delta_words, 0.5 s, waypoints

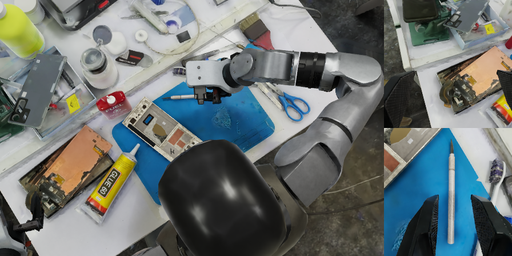R 17 959 260, -56 82 -4, -7 0 100, 29. L -312 834 28, -18 59 79, 97 -2 24, 82. Camera 1007, 0 98 19, 100 0 0

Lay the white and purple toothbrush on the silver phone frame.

R right 52 up 1 away 43 cw 13 open 1 L right 0 tipaway 0
